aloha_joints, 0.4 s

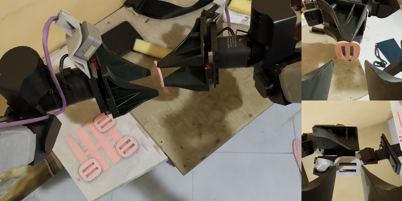R joints 21 110 52 43 -68 91, 301 31 178, -1 100 -9, -26 -9 -96, 41. L joints -10 83 25 56 61 -16, 283 64 176, 32 -95 -2, -90 -32 31, 51. Camera 7 -3 708, 41 10 -91, 4 -99 -9
[-0.173, 1.453, 0.434, 0.979, 1.063, -0.279, 0.58, 0.375, 1.911, 0.904, 0.746, -1.195, 1.594, 0.47]

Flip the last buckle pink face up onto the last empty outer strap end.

[-0.218, 1.473, 0.469, 0.994, 0.998, -0.298, 0.57, 0.375, 1.911, 0.904, 0.746, -1.195, 1.594, 0.40]
